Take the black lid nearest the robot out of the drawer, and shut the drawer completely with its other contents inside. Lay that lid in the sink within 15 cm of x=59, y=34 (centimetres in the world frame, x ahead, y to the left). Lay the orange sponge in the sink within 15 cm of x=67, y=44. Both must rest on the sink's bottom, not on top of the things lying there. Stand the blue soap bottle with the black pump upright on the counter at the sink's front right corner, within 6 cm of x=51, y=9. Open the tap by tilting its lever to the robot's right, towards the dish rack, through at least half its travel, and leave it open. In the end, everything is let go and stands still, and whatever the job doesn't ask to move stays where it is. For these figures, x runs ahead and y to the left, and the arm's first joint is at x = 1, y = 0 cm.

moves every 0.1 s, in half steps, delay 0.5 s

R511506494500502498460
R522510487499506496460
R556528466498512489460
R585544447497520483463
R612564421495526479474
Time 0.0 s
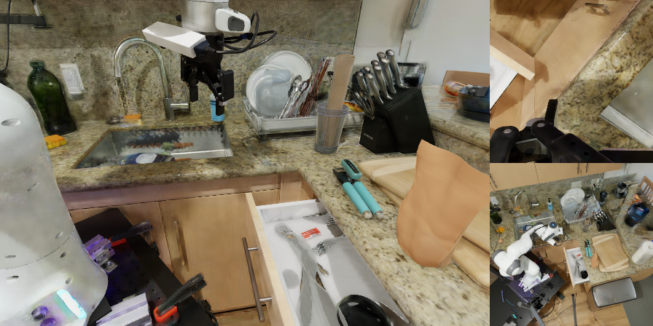C528 R473539396491598520426480564088e397442300

R625578405494530475484
R627588393494530475495
R623592388492530474500
R616596385492530476500
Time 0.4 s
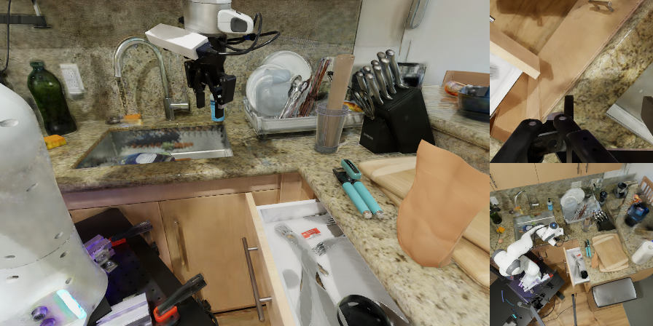C528 R477540394494598520427482566058e398442301

R612598384491530478500
R606602383493528479500
R602604381493526481500
R597608378493526481500
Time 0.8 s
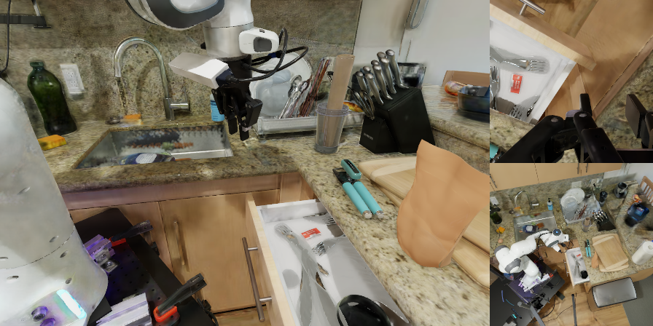C528 R495551380508598518436491576037e400440307

R595610375491524482500
R589612376493524483500
R586612378492522485500
R583608384492520485500
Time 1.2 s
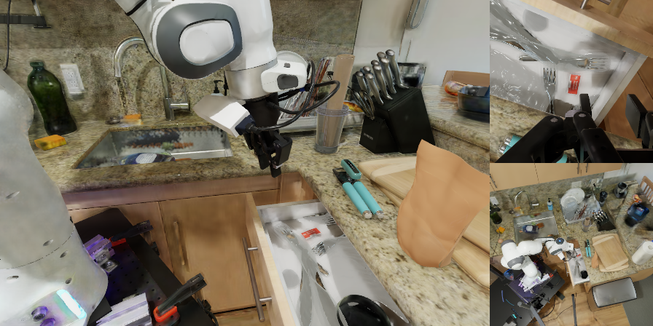C528 R512565363522597513448500585037e409438315

R583604388492518487500
R572590402494512489500
R562578417495510491500
R548556443497506491500
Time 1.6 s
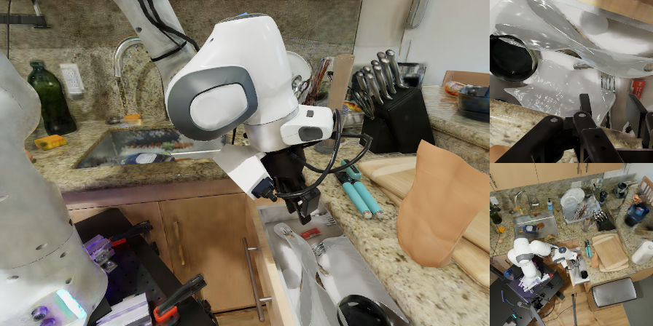C528 R524580343532595506460508591037e428439323

R538538466499504494500
R526522488
R518508499
R512500504
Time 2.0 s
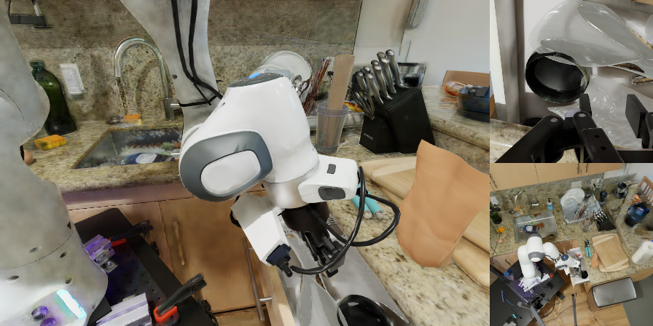C528 R534594326538593499470513595037e448446327

R510496504
R508496503
R506496503
R504498501
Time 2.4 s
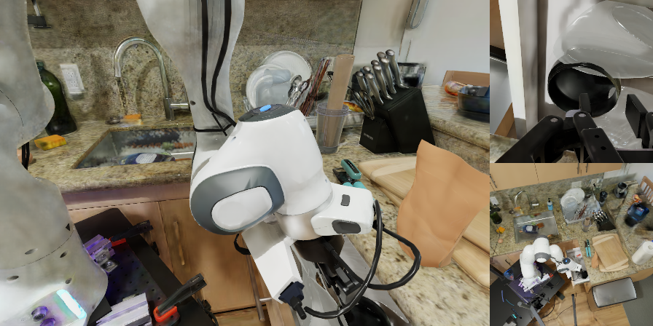C528 R538600320539592497473515595037e458451327

hold
hold
hold
hold
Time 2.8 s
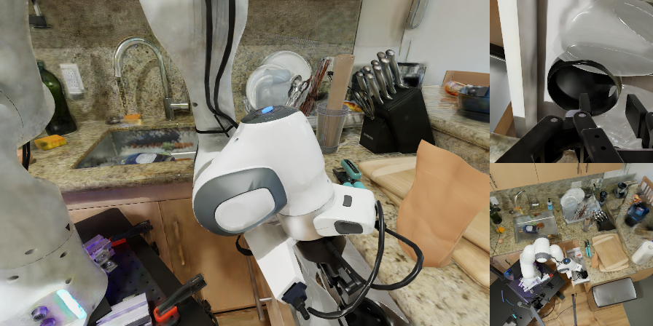C528 R539600320540592497473515595037e459452327

hold
R502504502
R503508505500496500500
R506522511502490500500
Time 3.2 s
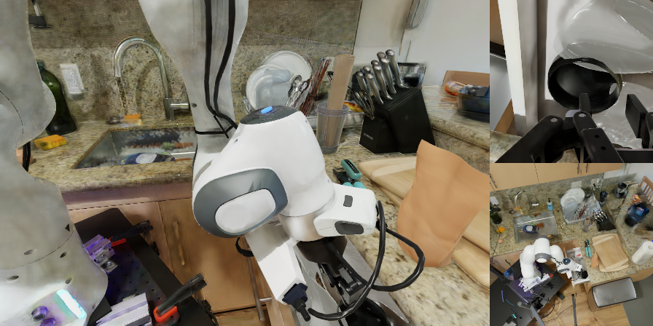C528 R539600320541591498473515595037e459452326

R508536515504486501500
R512548516506484503500
R516556517506484503500
R522558514504488503500
R525556510502492500500
R525552508
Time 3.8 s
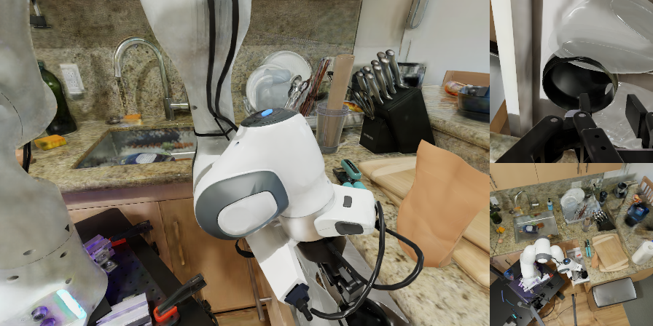C528 R540601322541591500470514594037e461453325

R525550506
R522542503
R518532501
R514520500498498500462
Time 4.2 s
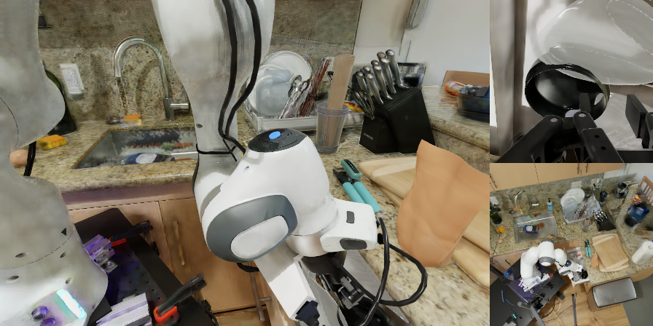C528 R541607324539592505463511592037e466457321

R510510500498500500462
R506502499498500500466
R504500499498500500477
R500498498498500500487
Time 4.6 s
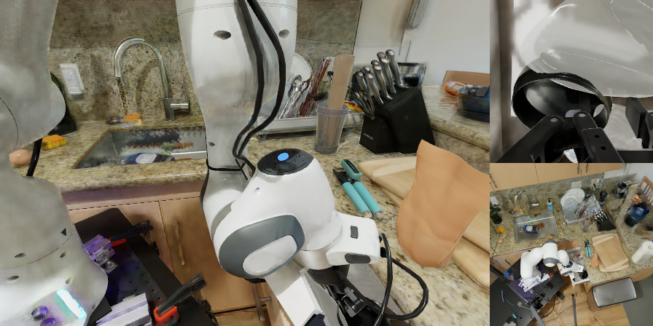C528 R544615325539592506462510592037e473464321

R498500498498500502492
R498500498498500502492
R498500498498500502492
hold
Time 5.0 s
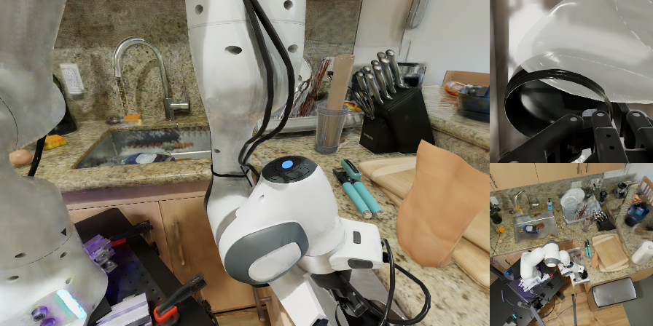C528 R545617325539592506462510592010e475466321

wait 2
R499500496
R494490497
R492480499
R479460503
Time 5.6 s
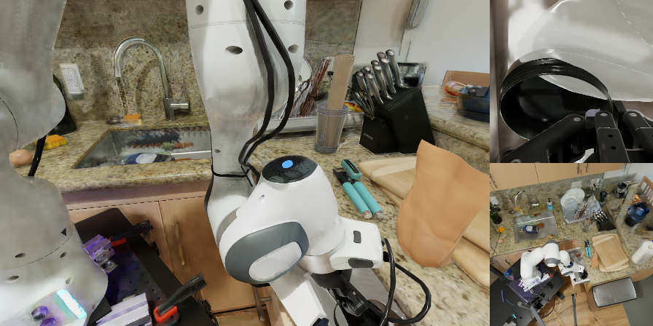C528 R545617325540592506462510592008e475466321

R468440507
R446430510
R425428510
R413428512
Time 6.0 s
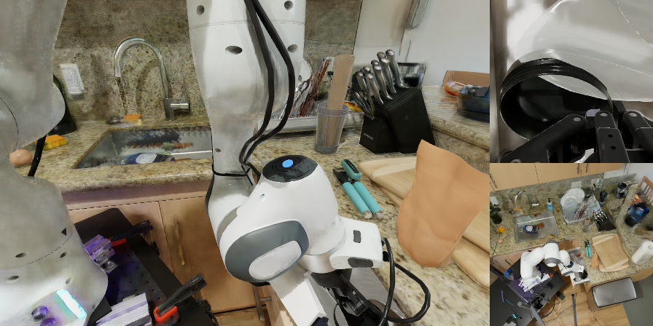C528 R545617326539592506462510592008e475466322

R407428513
R416420517
R428410521
R444402523
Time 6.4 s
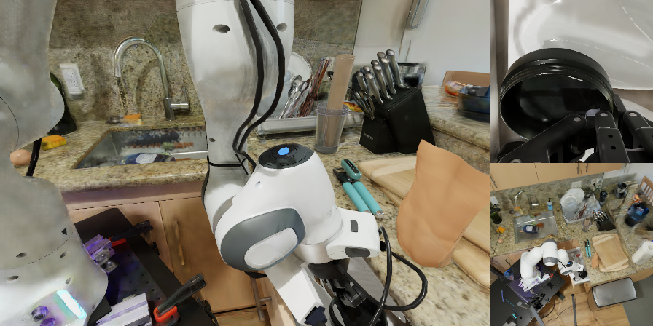C528 R543612327539592506462511592008e471462323

R456394523
R464400521
R469408517
R474428512
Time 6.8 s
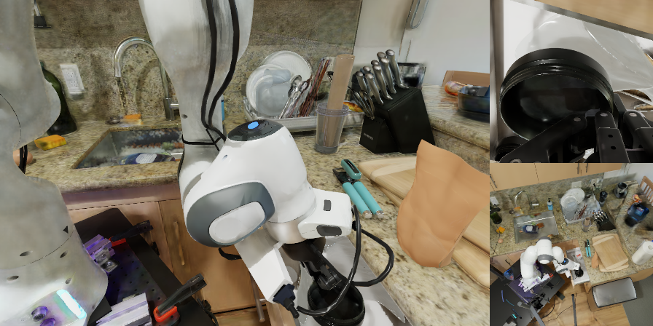C528 R532605329538592505462510592008e461453325

R479446507
R483466503
R488478500
R490486498
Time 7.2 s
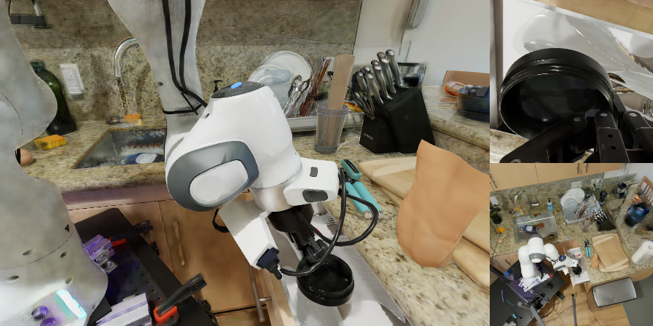C528 R528593333538592505461511592008e447445325

R492488499
R494488499
R496488499
R496488499
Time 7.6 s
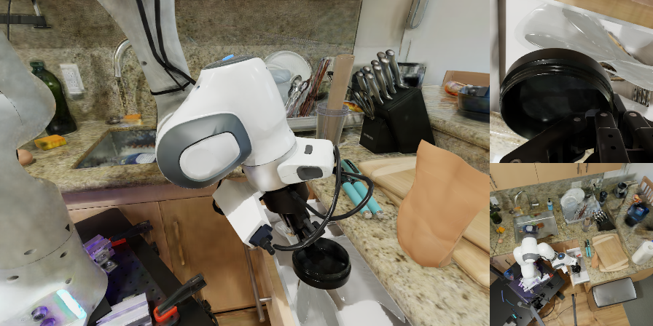C528 R526587335538592505461511592008e437441324

R496490499
R498494498
hold
hold
hold
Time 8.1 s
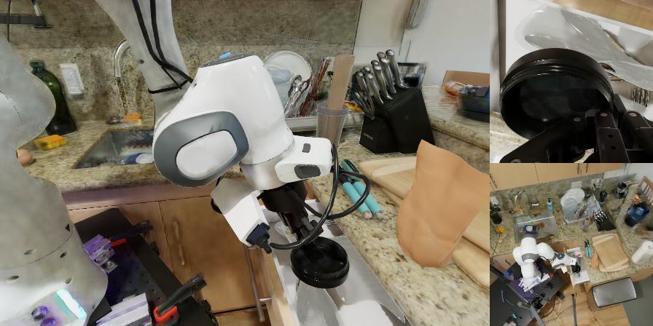C528 R525586335538592505462511592008e436441324

hold
hold
hold
hold
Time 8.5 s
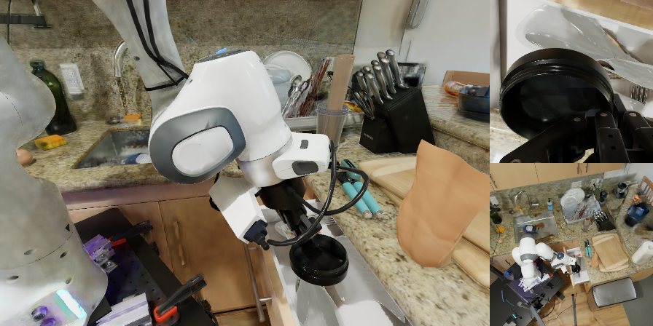C528 R525585335539592506462511592008e434440323

hold
R496496510500498500492
R493492521500494500492
R477476555502488498492
R461458589502482498492
R443442627502474498492
R430430649504470499492
R420426659507470497492
R415428661507470497492
R412434660506472499492
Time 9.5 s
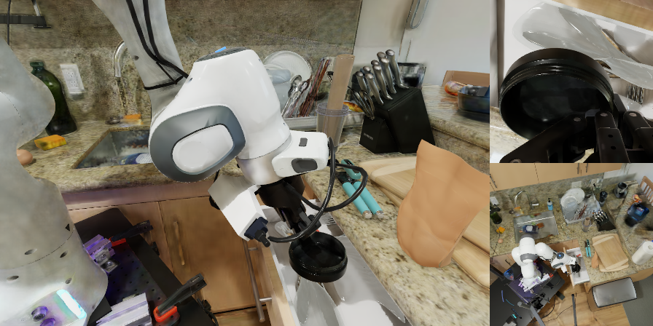C528 R524584337539592506459511590008e432440323

R412442658506472501492
R412450660508472501492
R413458662508472501492
R415468665506472503492
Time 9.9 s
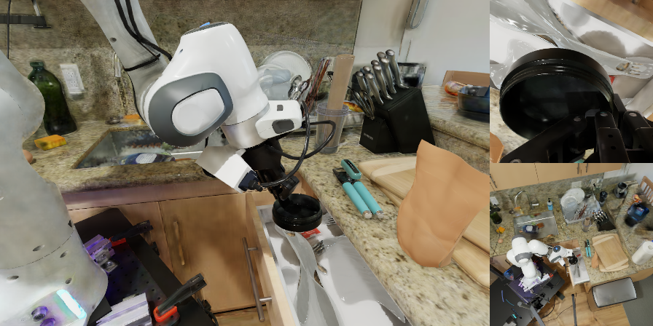C528 R516576359538592514444511582008e421438322

R417476667506472503492
R418486669505470505492
R418496673503470505492
R420512673503470507492
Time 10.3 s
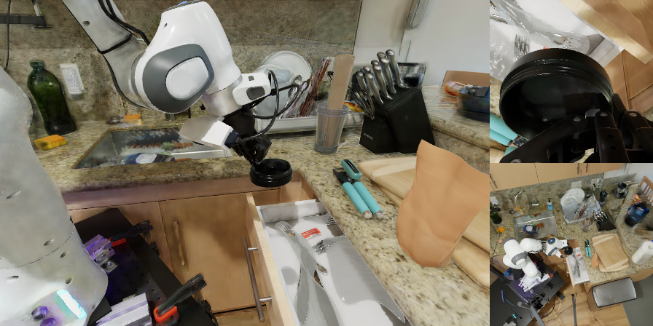C528 R503568382535591522430510571008e411438319

R419524677501470508492
R419540677501470508492
R419548677501470508492
R419560677501470508492
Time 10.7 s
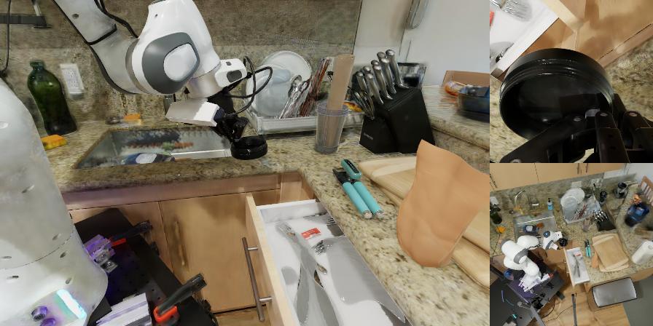C528 R490564405530591530418509557008e411438320

R419568677501468508492
R417578675501468508492
R417586675503468507492
R418596671503470507492
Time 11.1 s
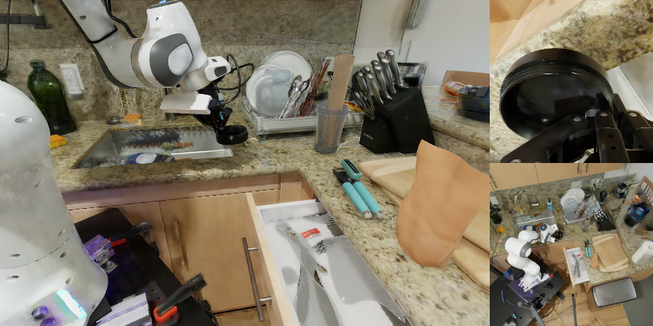C528 R478564425524591534410507544008e415438327

R418604669503470507492
R429622655501472506492
R439638640501476504492
R460654613503482505492
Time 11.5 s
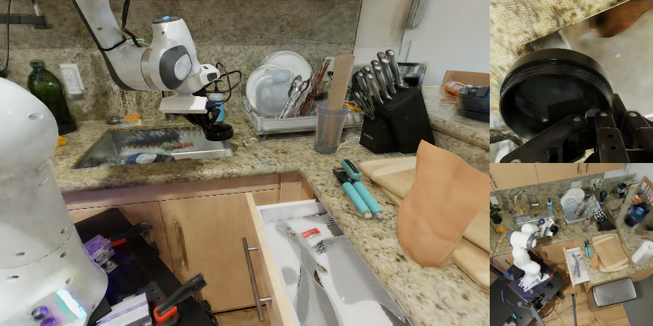C528 R463572450514592536404505526008e423442345

R473666591504486503492
R490662565504490501492
R500652549504494499492
R500622538506496499492
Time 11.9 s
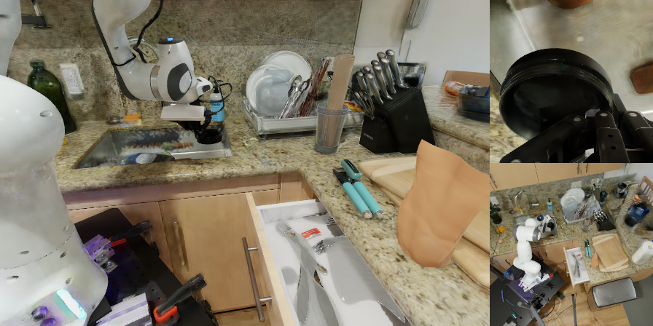C528 R453583468507593537401502513008e429450361

R499596532506498499492
R494572527506498499492
R492558523
R491548521
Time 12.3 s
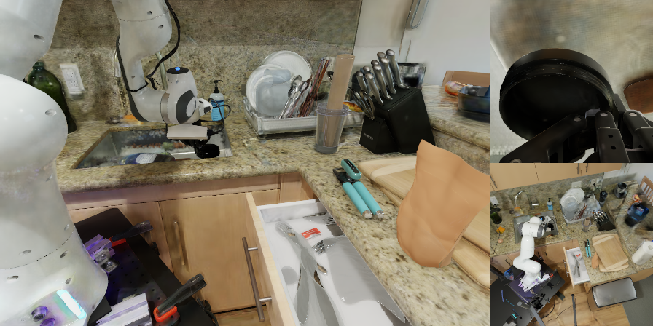C528 R448606479501593536400500505008e434466379

R491544519
R489534517
R490528515
R490520513504498499524
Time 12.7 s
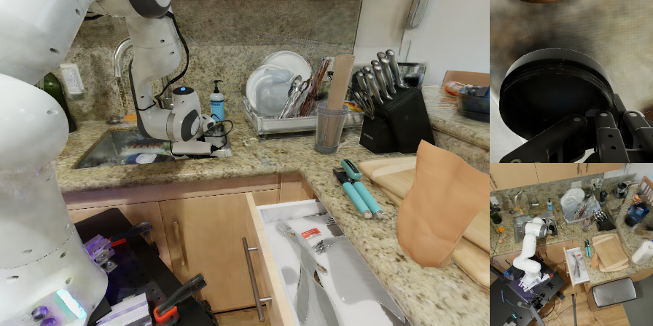C528 R449619481501593536400499505008e437476387

R490516511504498499524
R490516511504498499523
R491516509504498499512
R491516507
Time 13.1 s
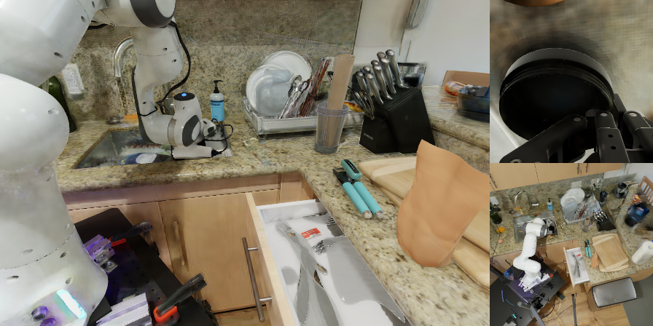C528 R449623482501593536400499505008e437479389

R493512505
R495506503
hold
hold
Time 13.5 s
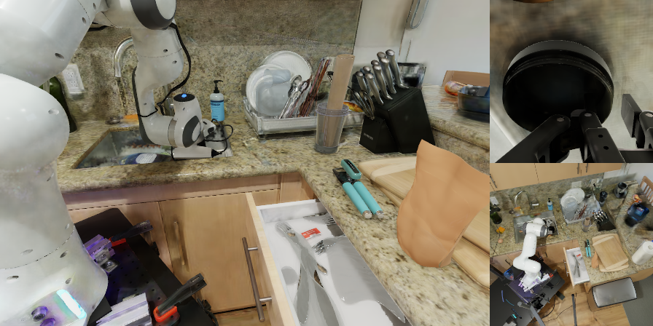C528 R449624483501593537400500504031e437480389

hold
hold
hold
hold
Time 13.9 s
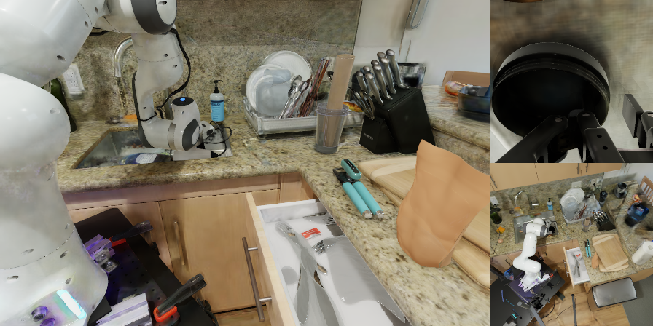C528 R448625483501592538400500503032e437482390

hold
hold
hold
R500486498
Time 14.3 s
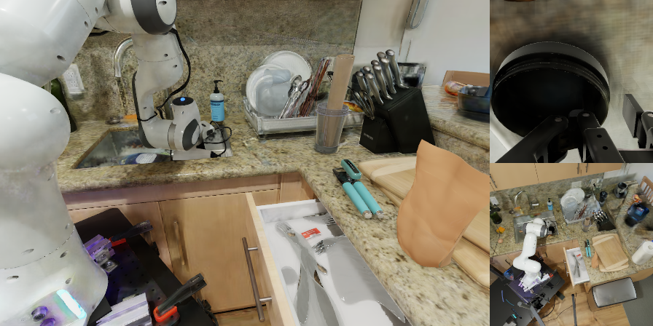C528 R448625484501592539400500504032e437482390

R500474498
R501436496
R501402492
R496360477
R492332460
R479316444494498501540
R468312432494496501540
R441330424494492499540
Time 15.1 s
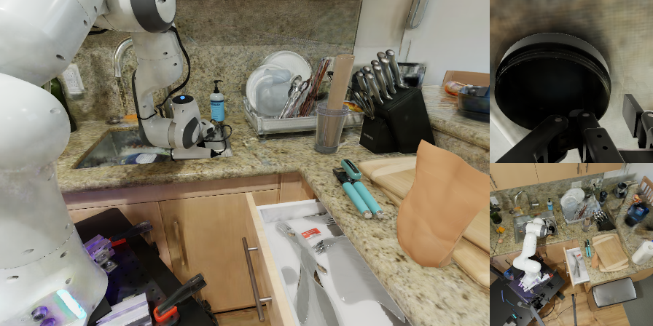C528 R448622485502592540400500504032e437480389

R420348420496490497540
R390374417497486495533
R370392416499484494523
R357404416501480494513
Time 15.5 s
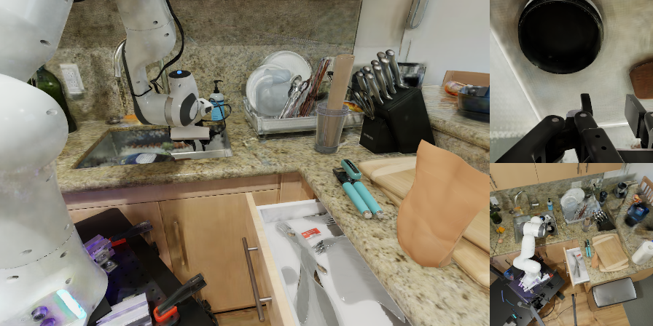C528 R448600486502591541400501504041e434466380

R353408416501478494500
R358412412503476494500
R362414411503474494500
R363418409503472496500
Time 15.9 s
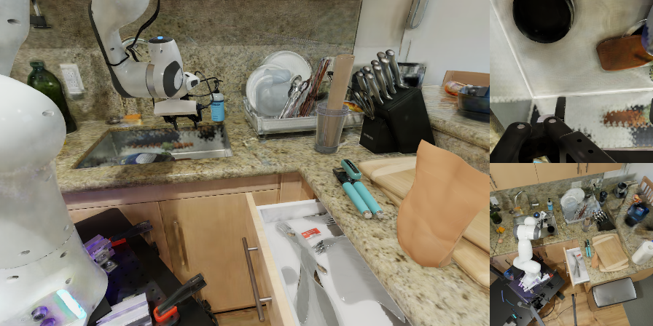C528 R436578480502591542400503497080e427451364

R365420407505468497500
R365426405504462499500
R366430402506460501500
R364436399506456503500
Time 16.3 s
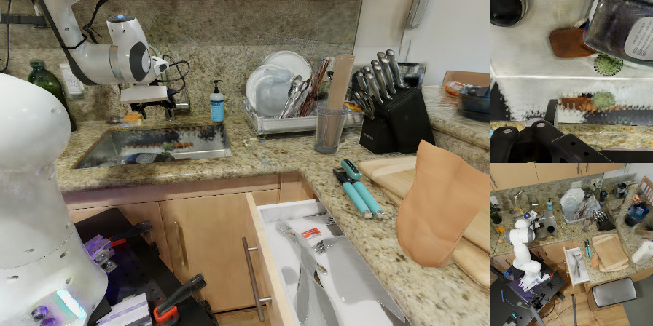C528 R413565473498589545401505486088e417444351

R367440398505454505500
R374448399505454507500
R382454402503454507500
R402466413503458507500
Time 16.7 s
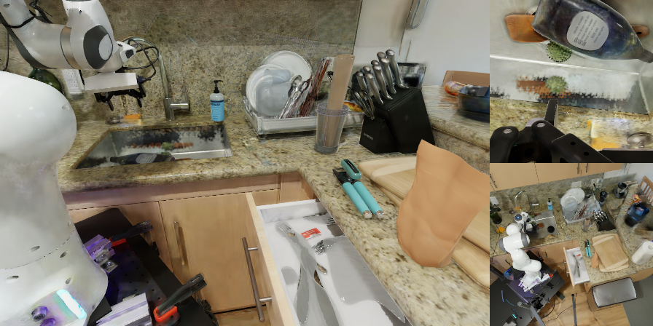C528 R390554463490588547404505471088e409439336

R419474424503462507500
R444482442501470506500
R464490458499476504500
R482494471500484502500
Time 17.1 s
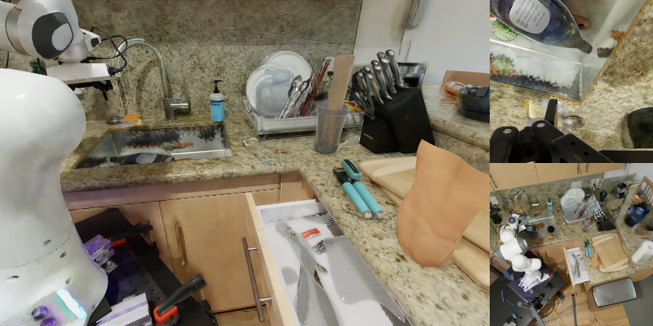C528 R368545450477586546413503452088e407438323

R493496481500490502500
R499498484500492502500
R498498486500494502500
R498498486500494502500
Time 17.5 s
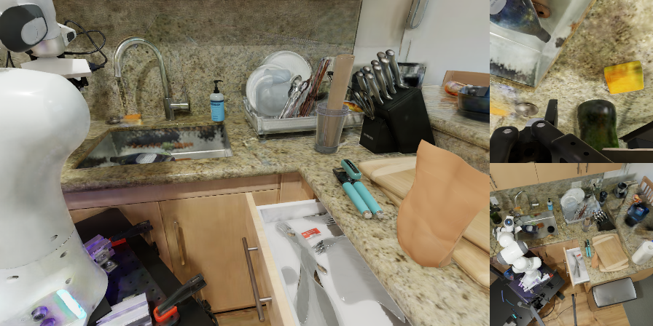C528 R354541441467584542421501438088e409438316

R498498486500494502500
R500498488502494500500
R502496490
R501498494
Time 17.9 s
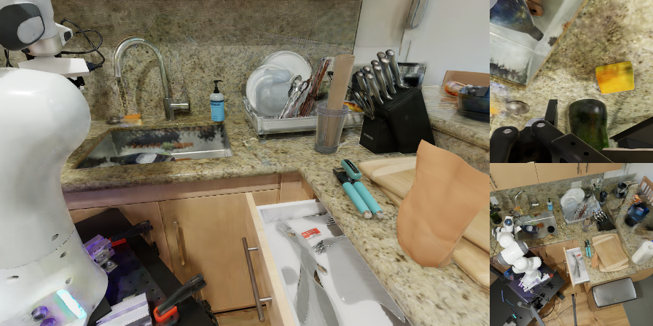C528 R353541440466584541423500436088e409438315

hold
hold
hold
hold
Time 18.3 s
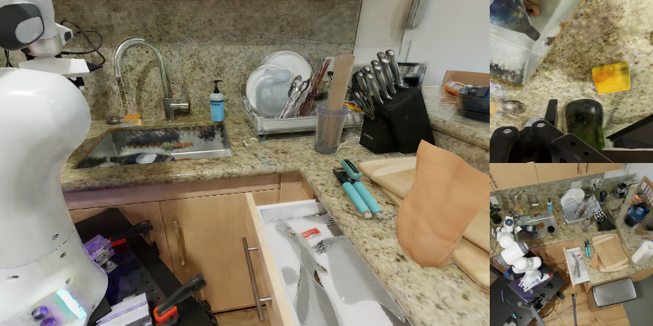C528 R353541439464584541424500434088e410438314

hold
R491508507500498500500
R482514509
R460532524500490500500
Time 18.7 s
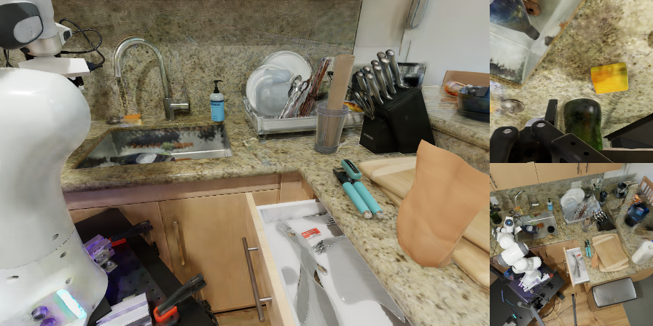C528 R353541438464584541425500434088e410438313

R441548537500486498500
R418570560502482498500
R402586580502480498500
R392602592500480498500
R389612600500480500500
R392614602500480500500
R395612601500482500500
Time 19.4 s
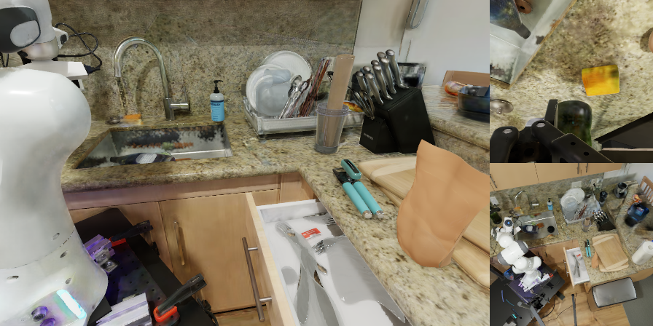C528 R348544437462584538429500429088e409438318

R408598593500486500500
R420586584502490500500
R442564570502492500500
R458548558504494499500
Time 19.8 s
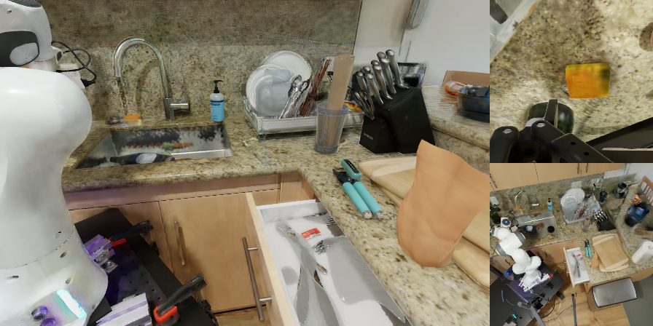C528 R334556445459585533438500421088e402440337

R475530545
R486518534
R492512525
R497510522
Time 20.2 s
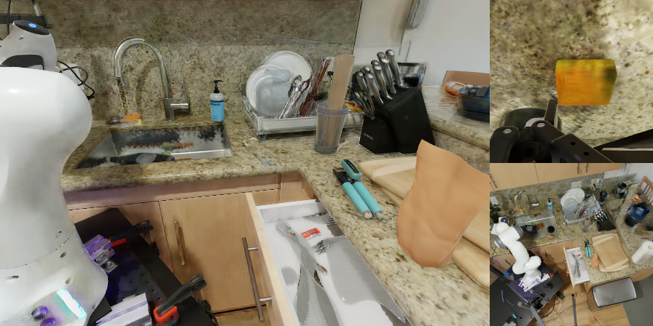C528 R322569454456585528445498417088e396447356

R499512520
R499512520
R499514516
R500512512
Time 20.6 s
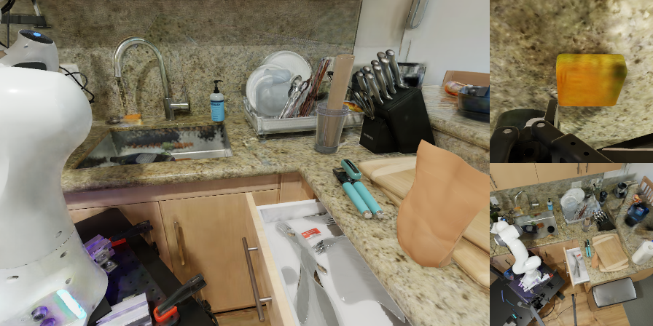C528 R318572457454585526446498416088e393451362

R499506508
hold
hold
R502496498
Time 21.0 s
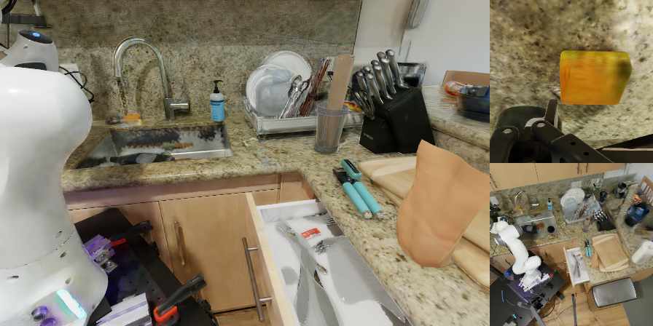C528 R318572459455585528447500415088e393452362

R503498496
R503498496
R503498496
R503498496
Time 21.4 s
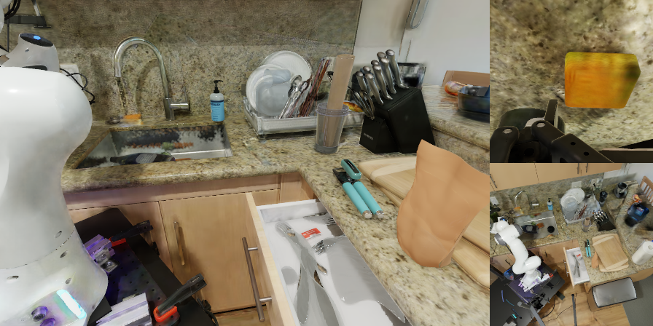C528 R318574460456585528447501415088e392453364

R503498496
R503498496
R503498496
R503498496
R503498496
R503498496
R503498496
R503498496
R503498496
R498506500
R495514503498502500500
R486530510
R479544517500504500500
R472556522
R469560529
R464558535
R464556537
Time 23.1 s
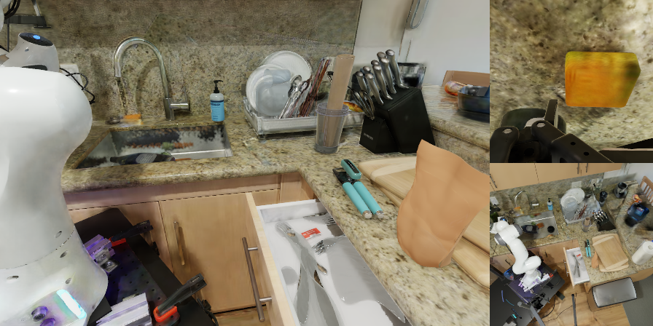C528 R318574460456585528446500416088e392453364

R466548535
R469540531
R475530528502502502460
R480520523502502502460
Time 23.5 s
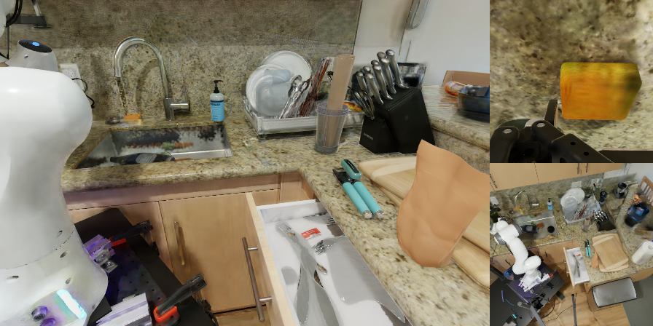C528 R316579460457586528445500416088e390456367

R482514521502502502460
R485512518502500502460
R487514516500500502460
R487516516500500502460
